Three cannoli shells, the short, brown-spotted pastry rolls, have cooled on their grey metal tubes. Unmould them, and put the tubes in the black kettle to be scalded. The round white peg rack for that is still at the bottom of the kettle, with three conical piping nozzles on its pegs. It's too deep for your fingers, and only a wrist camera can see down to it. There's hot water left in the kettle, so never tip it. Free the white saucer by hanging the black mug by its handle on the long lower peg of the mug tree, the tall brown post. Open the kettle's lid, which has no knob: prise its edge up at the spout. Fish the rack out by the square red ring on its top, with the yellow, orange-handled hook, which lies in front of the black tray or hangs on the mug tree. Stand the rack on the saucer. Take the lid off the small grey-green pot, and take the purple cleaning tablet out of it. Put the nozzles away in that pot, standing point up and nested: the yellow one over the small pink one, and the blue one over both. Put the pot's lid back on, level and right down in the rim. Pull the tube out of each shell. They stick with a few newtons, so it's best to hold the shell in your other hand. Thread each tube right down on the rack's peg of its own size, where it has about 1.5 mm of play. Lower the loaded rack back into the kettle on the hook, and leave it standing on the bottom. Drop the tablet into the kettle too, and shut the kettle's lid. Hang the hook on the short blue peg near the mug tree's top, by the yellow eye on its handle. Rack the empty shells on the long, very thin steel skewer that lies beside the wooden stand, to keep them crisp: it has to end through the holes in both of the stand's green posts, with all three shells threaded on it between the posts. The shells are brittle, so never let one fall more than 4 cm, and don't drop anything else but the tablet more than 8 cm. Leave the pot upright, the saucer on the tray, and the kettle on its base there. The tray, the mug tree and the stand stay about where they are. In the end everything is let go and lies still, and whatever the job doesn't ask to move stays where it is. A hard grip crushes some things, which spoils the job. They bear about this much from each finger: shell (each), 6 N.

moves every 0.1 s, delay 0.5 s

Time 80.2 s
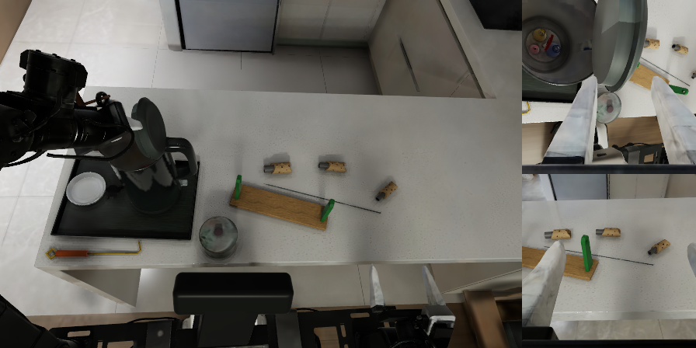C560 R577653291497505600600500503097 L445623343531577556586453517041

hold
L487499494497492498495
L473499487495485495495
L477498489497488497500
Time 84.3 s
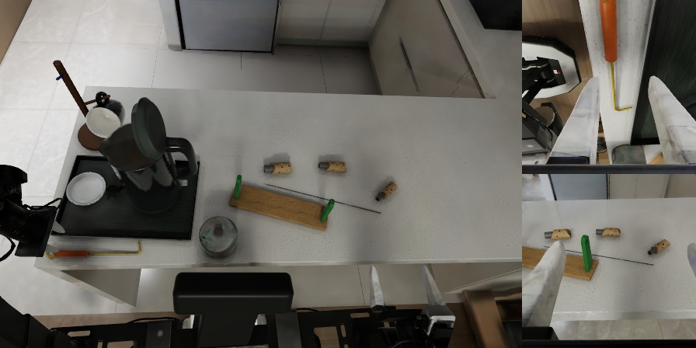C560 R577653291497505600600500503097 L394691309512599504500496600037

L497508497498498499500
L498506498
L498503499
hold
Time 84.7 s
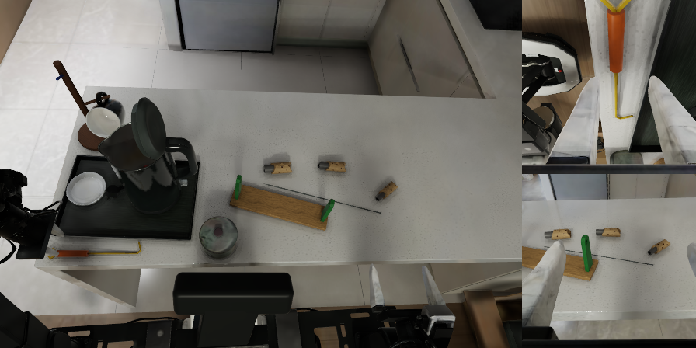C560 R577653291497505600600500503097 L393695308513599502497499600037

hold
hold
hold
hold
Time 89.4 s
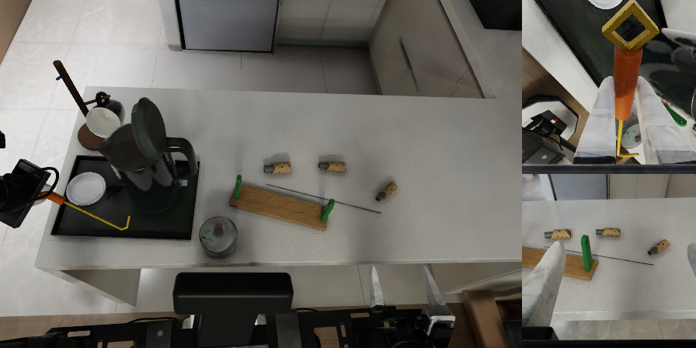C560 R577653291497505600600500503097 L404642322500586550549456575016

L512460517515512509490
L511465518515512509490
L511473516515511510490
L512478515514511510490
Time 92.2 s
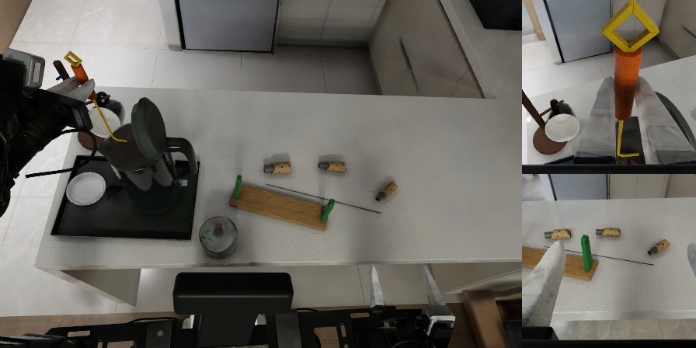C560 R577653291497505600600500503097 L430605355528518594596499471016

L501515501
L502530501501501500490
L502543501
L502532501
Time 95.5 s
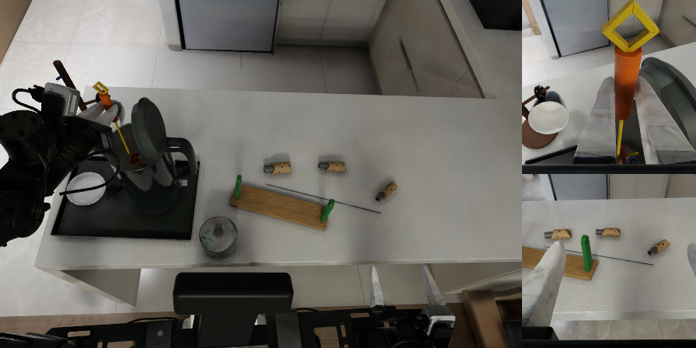C560 R577653291497505600600500503097 L434616356529520593595500470016

L495459500
L492465500
L481467499501492500490
L472466499502485500490
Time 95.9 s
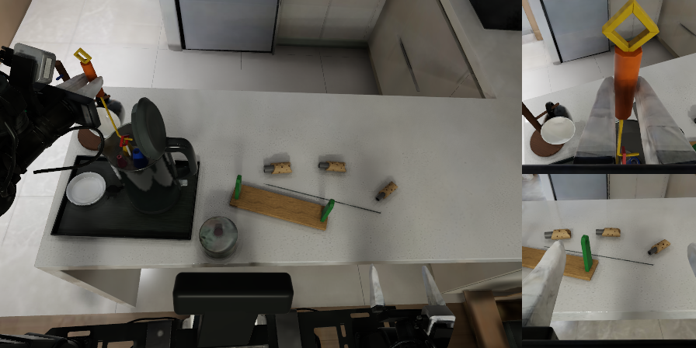C560 R577653291497505600600500503097 L433598356530519594595500470016

L472470498502482499490
L475474497503482499490
L476483498502481500490
L476488498502481500490
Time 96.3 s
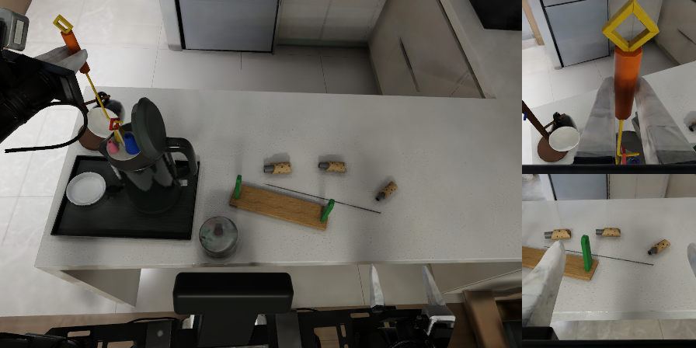C560 R577653291497505600600500503097 L430587356526520594596500473016

L476499498501481499490
L475506497502481499490
L478518497501483500490
L479526497501484500490
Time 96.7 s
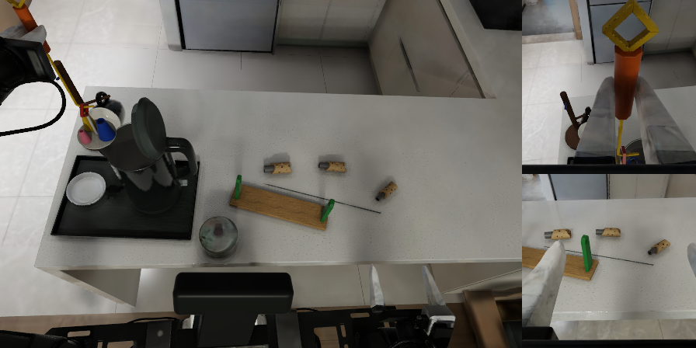C560 R577653291497505600600500503097 L417578355499518598600500501016

L485523497501488499490
L486525497501490499490
L485527497501490500490
L483531496501488500490
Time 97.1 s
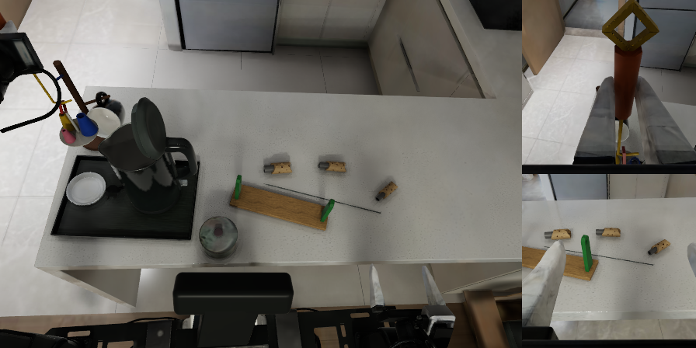C560 R577653291497505600600500503097 L407581355473517595596500528016

L488524498500492500490
L490525498500493500490
L487526498501490499490
L485534499500489499490
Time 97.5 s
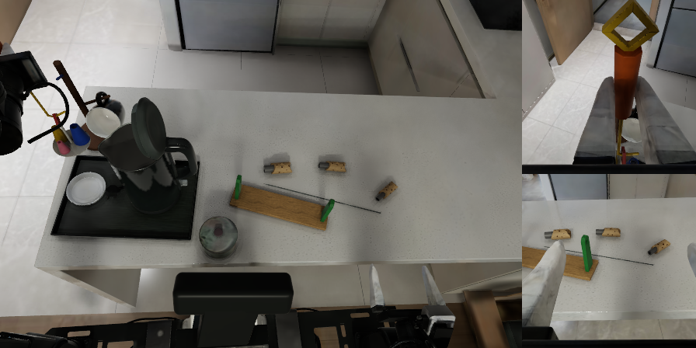C560 R577653291497505600600500503097 L401592354458517589590500543016

L489526500500493500490
L490528500500493500490
L488531499500492500490
L488535499500491500490
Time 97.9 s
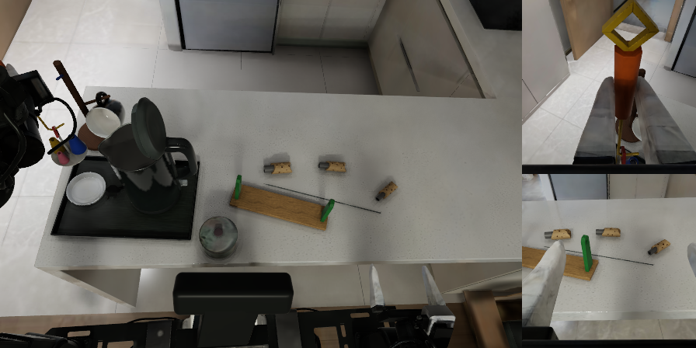C560 R577653291497505600600500503097 L396602353447517583584499554016

L490539499500493500490
L493539499500496500490
L494534499500497500490
L496520499
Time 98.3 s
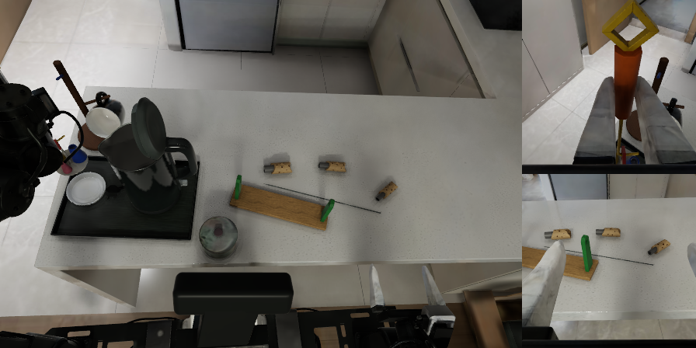C560 R577653291497505600600500503097 L392613353438516577578499563016

L498515499
L498513499
L499515499
L499514500
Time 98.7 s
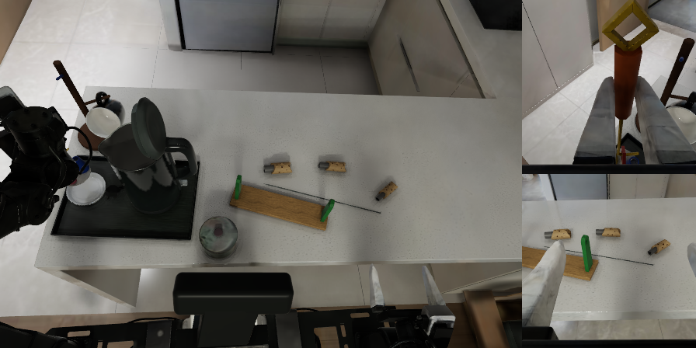C560 R577653291497505600600500503097 L390628353433517572573500568016

L499510500
L499507499
L499506499
L499506500
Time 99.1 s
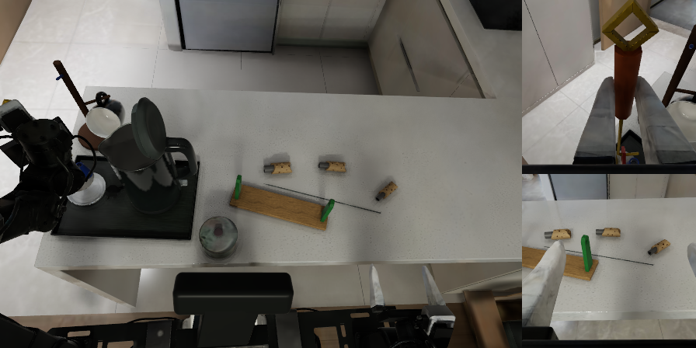C560 R577653291497505600600500503097 L389634352433517572573499568016

L499506500
L499504500
L499502500
hold
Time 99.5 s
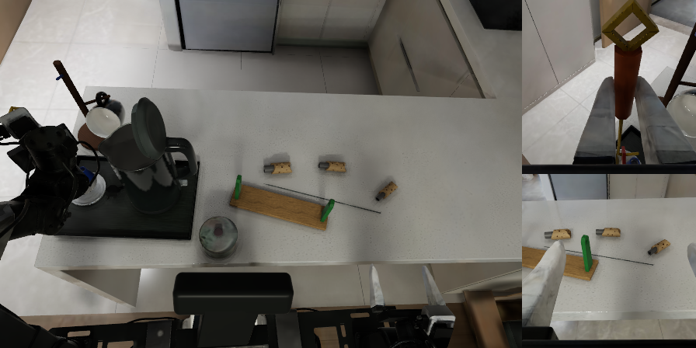C560 R577653291497505600600500503097 L389638352433517572573500568016

L499498499
L499498499
L499498500
L499498500
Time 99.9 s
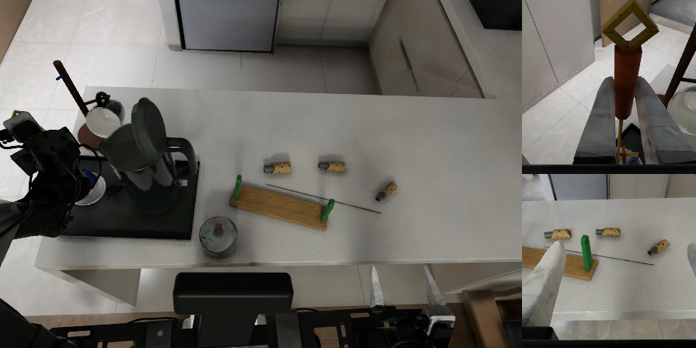C560 R577653291497505600600500503097 L389640353433517572573500569016

L499498499
hold
hold
hold
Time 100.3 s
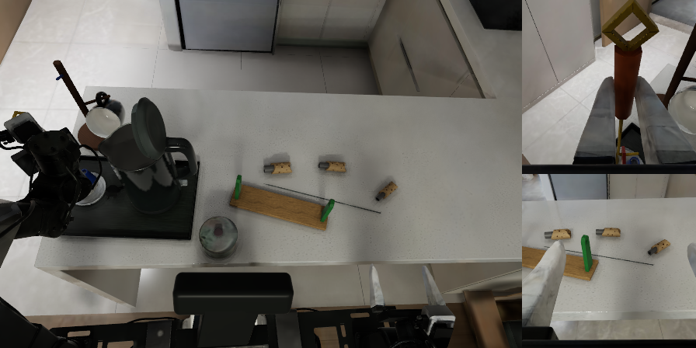C560 R577653291497505600600500503097 L389640352433517572573500569016

hold
hold
L501512499
L503523498
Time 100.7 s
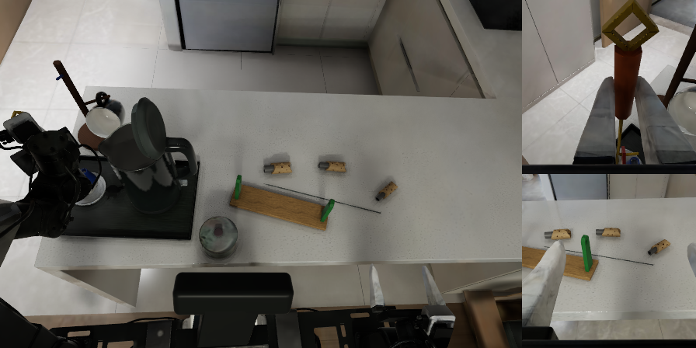C560 R577653291497505600600500503097 L389640352432517572573499569016

L503525499
L502521500497500500490
L502512500
L502509501
L502508501
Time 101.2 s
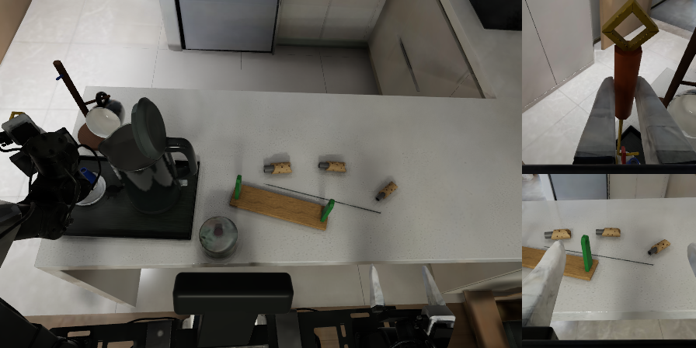C560 R577653291497505600600500503097 L389642352432515572572497569016

L502507501
L502507501
L502508501
L499507498
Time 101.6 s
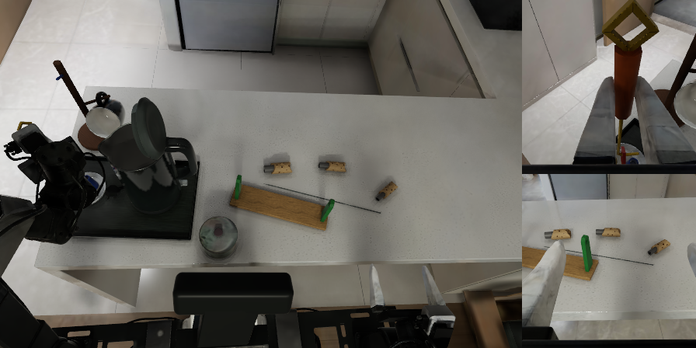C560 R577653291497505600600500503097 L389647351431516571572499570016

L495506495
L493506494
L491506492
L490504490
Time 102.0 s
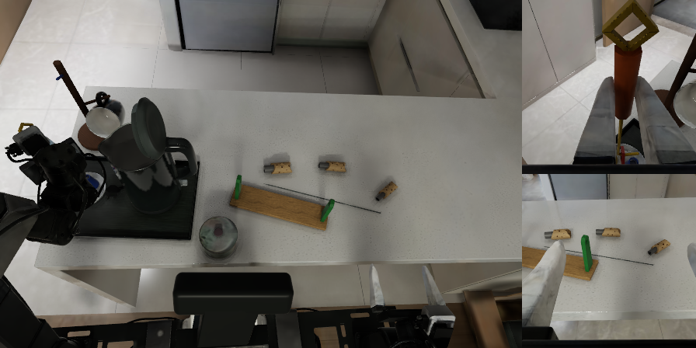C560 R577653291497505600600500503097 L389648352431516571572498570016

L489503489
L489502489
L489502489
L493498493
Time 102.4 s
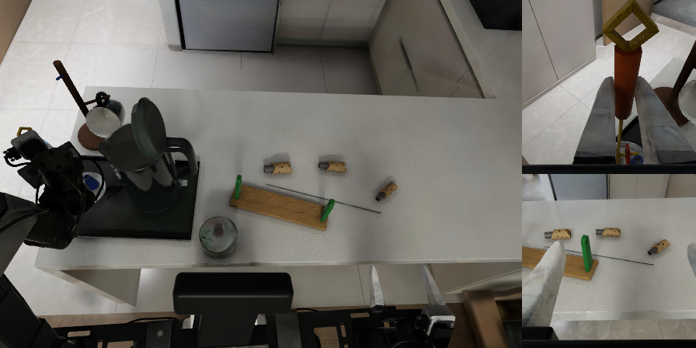C560 R577653291497505600600500503097 L387650350432516571572498569016

L497494498
L500478500
L500464501
L500469501
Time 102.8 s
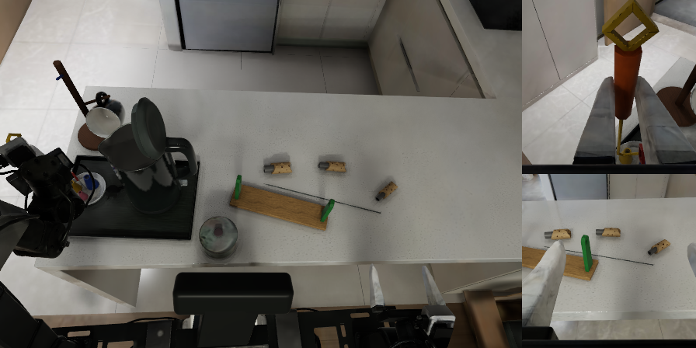C560 R577653291497505600600500503097 L383650345432516571572499569016

L501485502
L501502502
L501505502
L501504501
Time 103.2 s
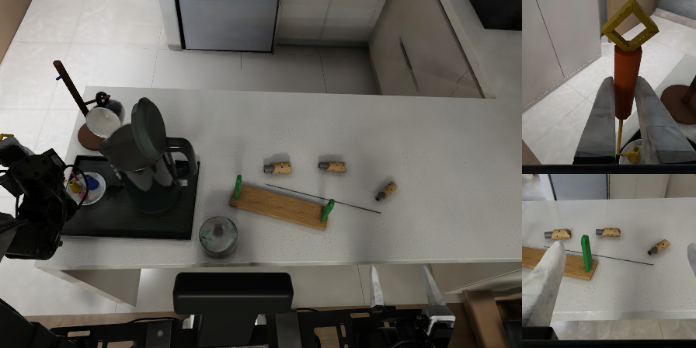C560 R577653291497505600600500503097 L382644344431518570572501570016

L501504501
L501503501
hold
hold
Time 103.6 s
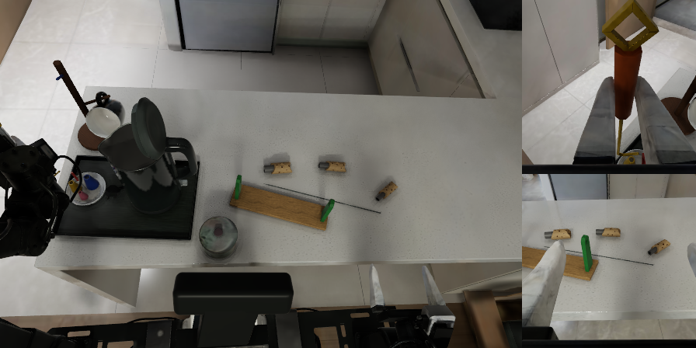C560 R577653291497505600600500503097 L381639344431516571572498570016

hold
hold
R500496514494500500460 L503509495497498494490
R500492528488500500460 L505519489494496488490
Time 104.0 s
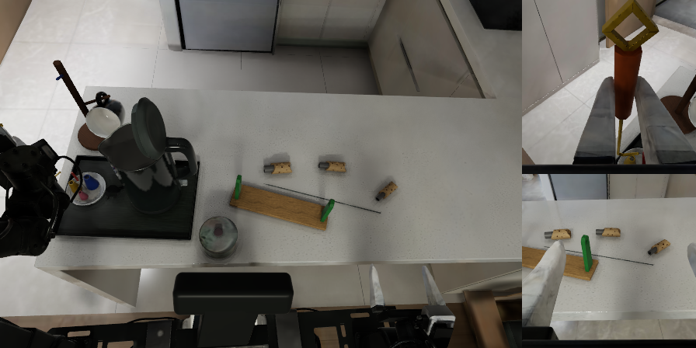C560 R577653291497505600600500503097 L382640344432517571572499569016

R500497525488500500460 L504512491496496491490
R500499526487500500473 L504509492497496490490
R499493531487500500485 L505515490495495486490
R499494525489500500495 L504511492495497491490
R491497524489497500500 L502510492495496491490
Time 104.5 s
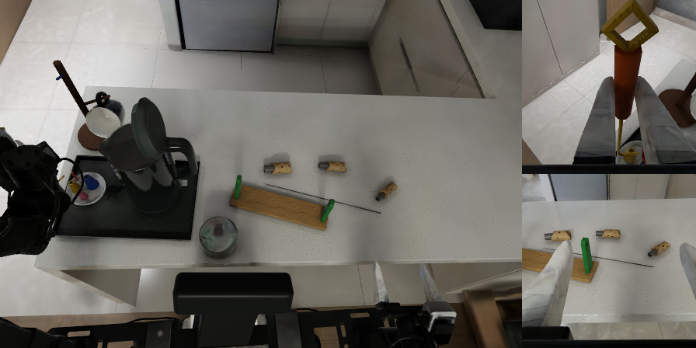C560 R577650296496510599600500504065 L382646342432527568570497572016

R490497527486499500500 L502517488495494487490
R479499531483498500500 L502522485492493485490
R472500528484498500500 L503523486492493484490
R463504519487497499500 L503520488493493485490
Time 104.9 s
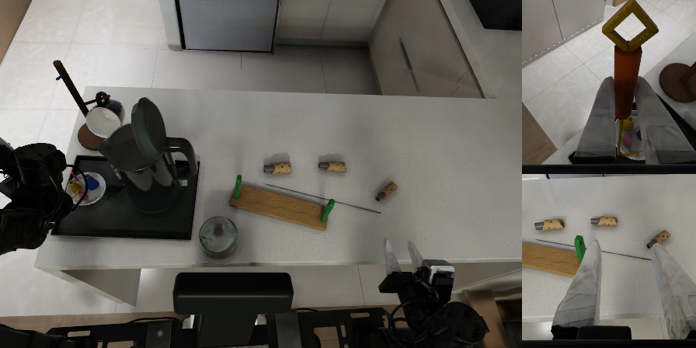C560 R577649306497527596600500503038 L383652339432541561564491576016

R460507513489497499500 L502519488493494487490
R463507507491496499500 L501514491495496491490
R465507506492497499500 L501514491495495490490
R464507507491498499500 L503517490494494488490
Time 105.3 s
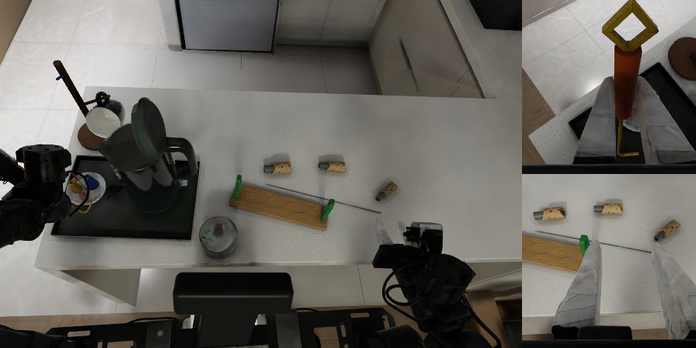C560 R572649316498545589600502501038 L385660333438559552555485582016

R467507506492498499500 L501514491495495490490
R467507507492498499500 L501514491495495490490
R465507507492498499500 L502516490495494488490
R468506507493499499500 L501515491495495490490
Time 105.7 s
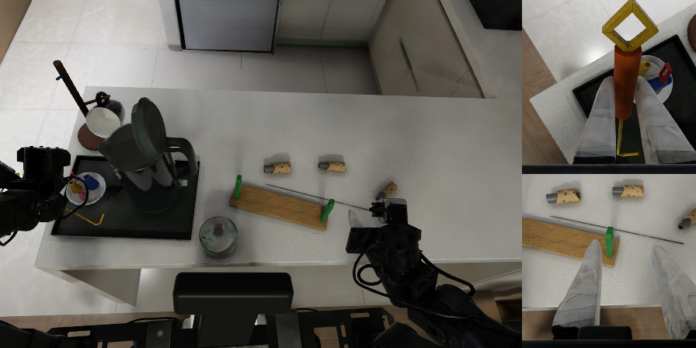C560 R559652319498556583600502502038 L387667329446573543546483587016

R468508506492499499500 L501516490495495491490
R465508506491499499500 L502517489494495489490
R467506506492498500500 L502516489494495490490
R467507506492498499500 L501517488494494490490
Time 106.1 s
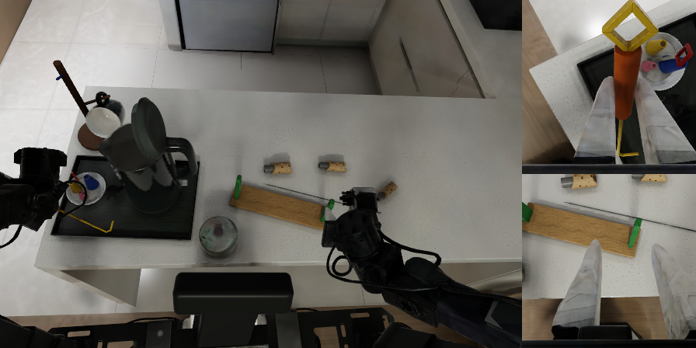C560 R547655321496565576600502503038 L389674325457584534537483591016

R465508506492500499500 L502518488494494488490
R468507506493500500500 L501516488494495490490
R467510504492499499500 L501517488494495490490
R466510503491499500500 L503518487494494488490
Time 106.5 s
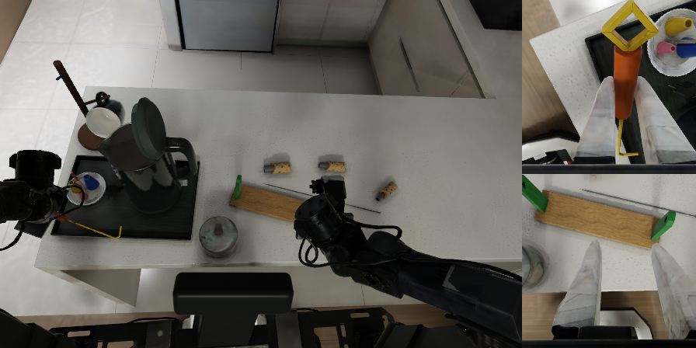C560 R535658323497573568600501504038 L390680321468591525529485594016

R468508503493499500500 L501517488494495490490
R469512501493499499500 L501517488494495490490
R466513498492499500500 L503518488494495488490
R469512498493499500500 L502516488494495489490
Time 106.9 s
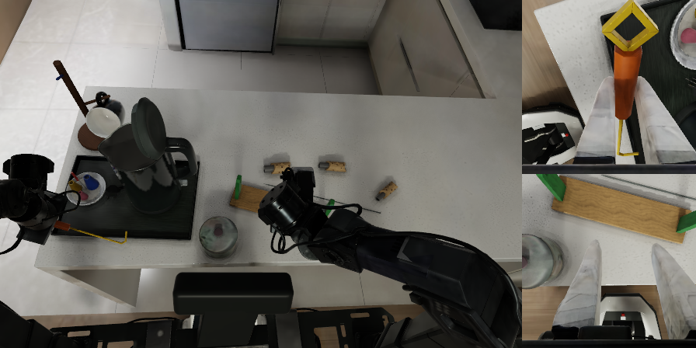C560 R524661325498580560600500504038 L391686318481597518521487597016

R471514495493500499500 L502518488494495489490
R469517492493500499500 L502520488494495488490
R472515493494499500500 L501518489494495490490
R473517491494499500500 L501523492496496493490
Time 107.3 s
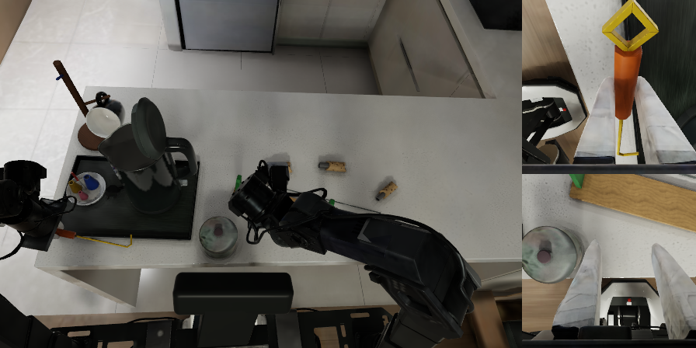C560 R511665325497586551600501505038 L393692314496599510513491599016

R475517490494500500500 L501526494497497495490
R475515489494499500500 L501526493497498495490
R485511493496499499500 L501516494497499497490
R488508495498500500500 L500509497
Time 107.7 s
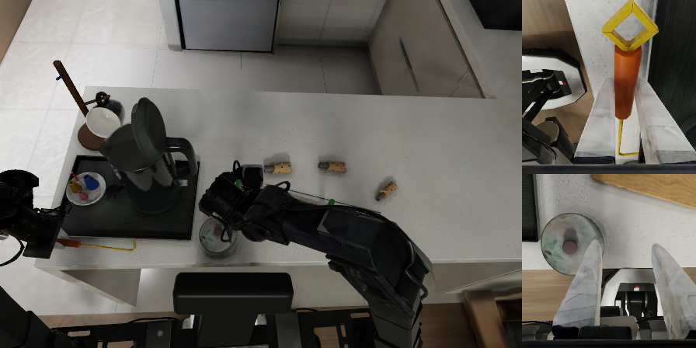C560 R500671322498590543600500505038 L394699310511599502505497600016

R488508494498500500500 L500506499
R487507493497499500500 L500506500
R489508494 L500506499
R492507496498500500500 L500505499
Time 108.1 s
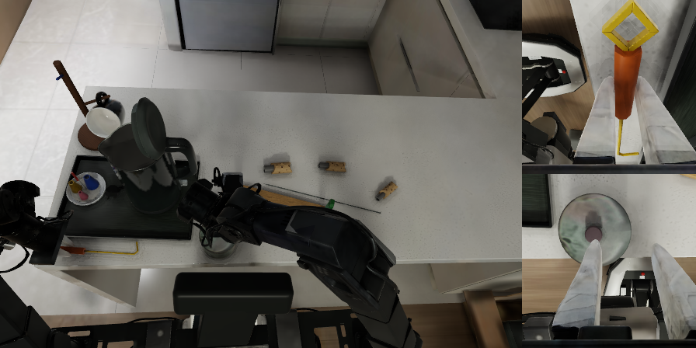C560 R493677319498593536600500505038 L395708308517598500502500600016

R493505496 L500504499
R493504497498500500500 L500503499
R493504496 L500503499
R492505496 L500503499
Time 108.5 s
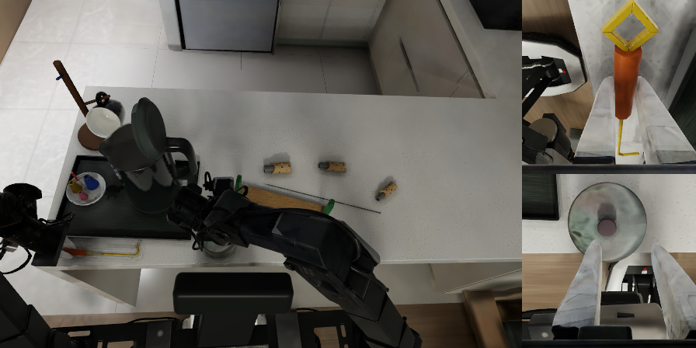C560 R489679317498594533600500505038 L395710308517598500502499600016

R495504497 L500503498
R497502498 L500502498
hold
hold
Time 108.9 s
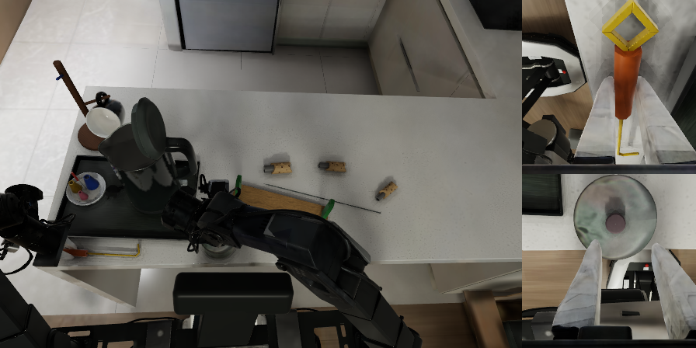C560 R487680316498595531600500505038 L395711308517598500502499600016

hold
R499509504
R500516508499500501500
R502519509
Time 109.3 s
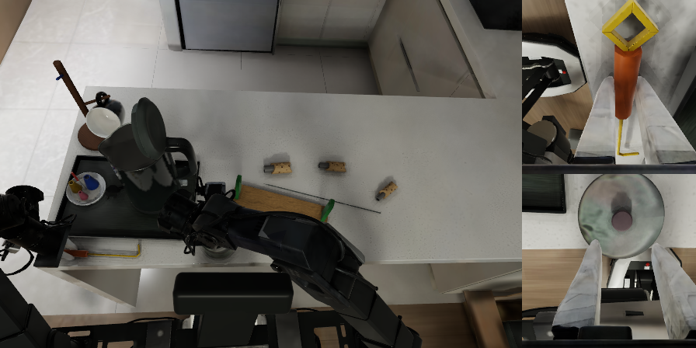C560 R486681315499595531600500505038 L395711308517598500502500600016

R505518509
R503512506
R502510503
R501509503
R502510503
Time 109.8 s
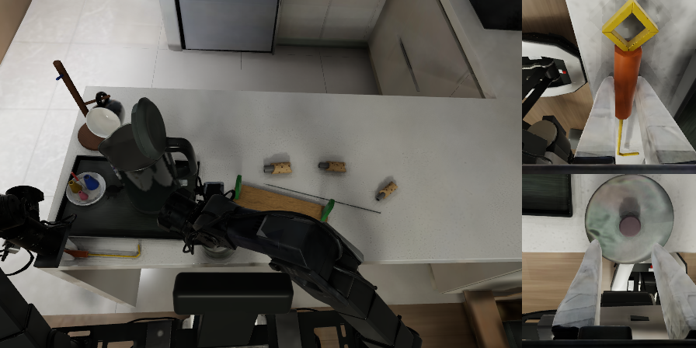C560 R485685317497595531600502505038 L395712308517598500502500600016

R502510503
R502509502
R502509502
R502507502
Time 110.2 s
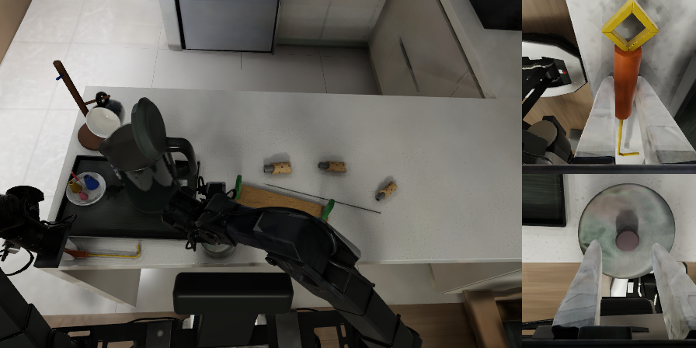C560 R485688319497595531600502505038 L395712308517598500502500600016

R502504501
R502502501
hold
hold
